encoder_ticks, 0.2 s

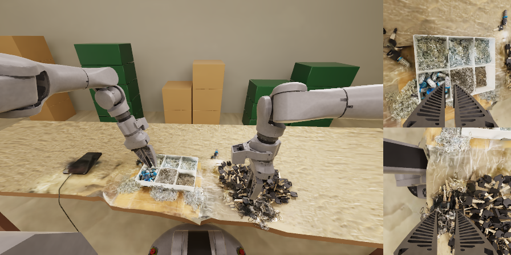R joints 5 -59 -100 -133 25 -76 57, 147 -195 88, 0 0 -100, 100 -7 0, 40. L joints -10 39 110 -54 -115 78 -9, 285 209 91, -7 -34 -94, -18 -92 34, 19. Base. Camera -236 24 590, 86 1 -51, 1 -100 0
2109,1375,906,537,2332,1184,2692,40,1929,2488,3305,1433,740,2934,1947,19,0,0,2048

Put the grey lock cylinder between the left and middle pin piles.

2099,1388,909,542,2333,1180,2685,40,1917,2484,3362,1431,692,2911,1954,19,0,0,2048
